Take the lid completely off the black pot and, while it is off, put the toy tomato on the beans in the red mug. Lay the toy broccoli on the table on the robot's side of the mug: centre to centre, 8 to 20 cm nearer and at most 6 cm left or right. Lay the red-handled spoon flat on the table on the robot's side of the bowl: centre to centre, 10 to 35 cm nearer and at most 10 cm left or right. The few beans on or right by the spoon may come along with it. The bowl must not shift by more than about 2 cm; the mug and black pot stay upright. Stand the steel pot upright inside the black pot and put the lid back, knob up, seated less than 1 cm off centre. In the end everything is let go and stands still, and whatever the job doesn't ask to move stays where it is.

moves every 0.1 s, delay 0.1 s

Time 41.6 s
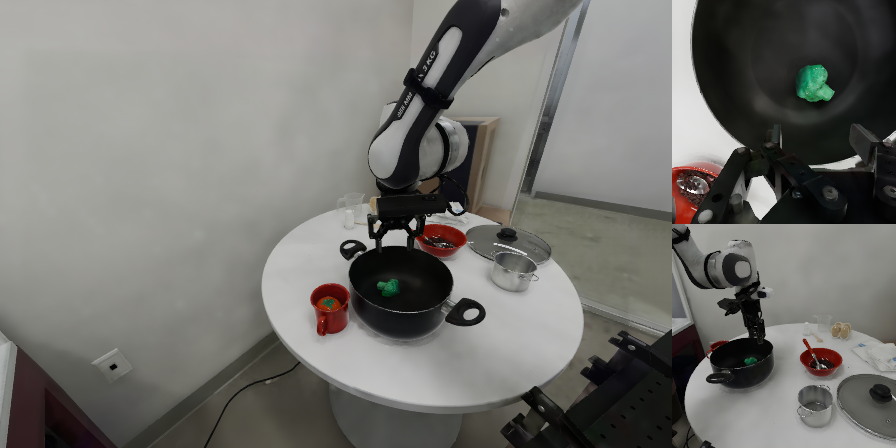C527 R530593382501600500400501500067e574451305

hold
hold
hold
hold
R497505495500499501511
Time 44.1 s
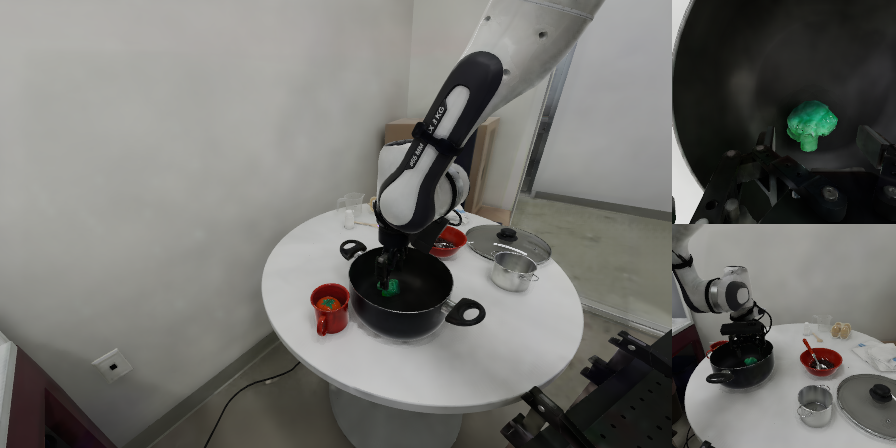C527 R528611374499600499441499419078e576460314

R501518503
R501514504
R502512504
R503511504
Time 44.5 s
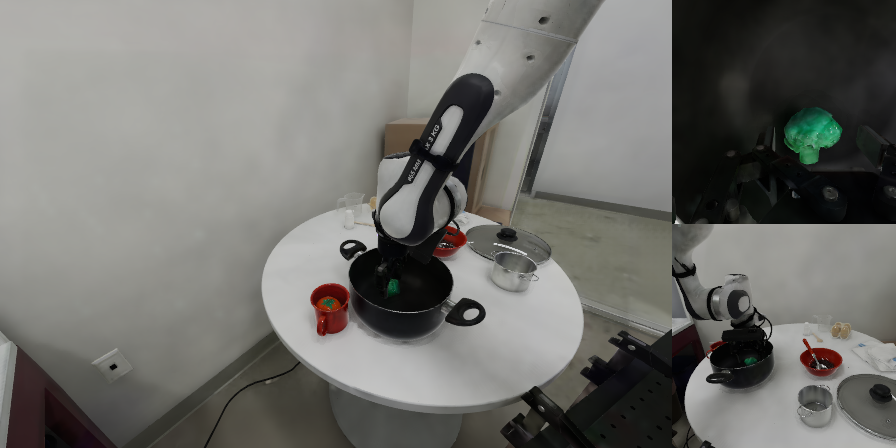C527 R527617373499600499442498418078e574464317

R503511504
R503511504
R503508503
R503505503
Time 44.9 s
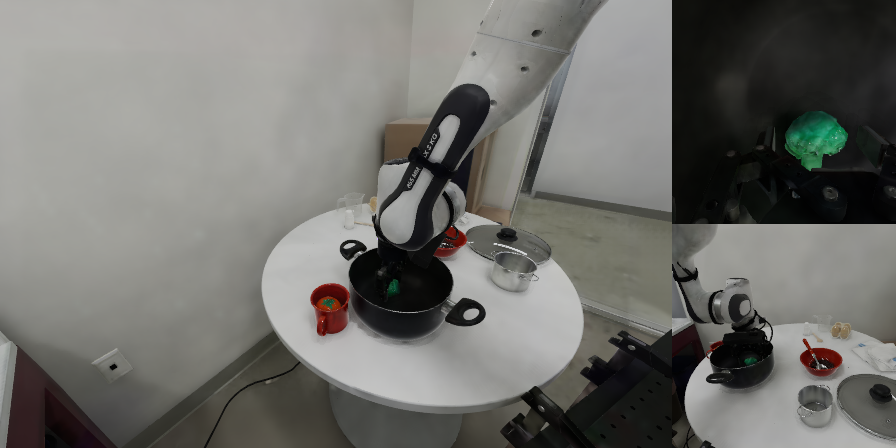C527 R527620373498600499442498418078e574466318

R503502503
R503501503
R503500503
R502500502
